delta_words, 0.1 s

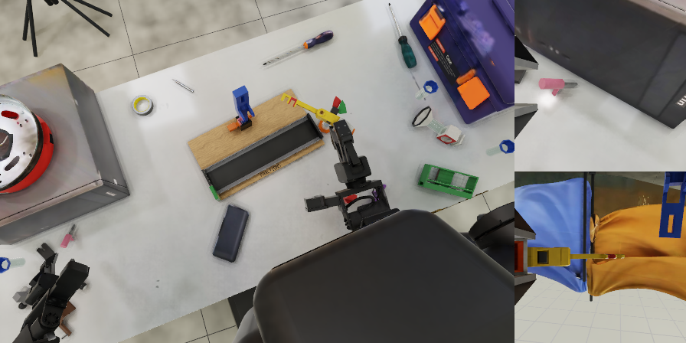R 185 640 222, -30 -15 94, -2 -99 -16, 34. L -505 789 -89, -34 75 57, 69 61 -39, 33. Camera 893, 0 98 19, 100 0 0

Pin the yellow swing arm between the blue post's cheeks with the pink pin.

R tipaway 0 close 34 L left 12 down 4 near 7 tipnear 1 ccw 2 open 1
